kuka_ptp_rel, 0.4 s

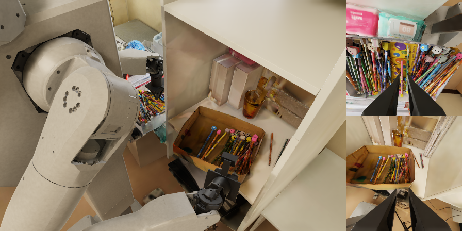R joints 46 2 -34 134 2 -22 44, 287 -379 342, 85 18 -50, 25 -96 9, 26. L joints 25 43 -51 -99 -39 44 82, 476 185 195, -2 0 -100, -100 -2 2, 17. Camera -124 -527 1053, 48 48 -73, 70 -71 0

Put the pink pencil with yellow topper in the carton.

R: GRIP(27.4)
L: PTP_REL {A1 -0.58, A2 -0.48, A3 -0.11, A4 0.91, A5 0.11, A6 -0.43, A7 -1.24}
L: GRIP(18.0)
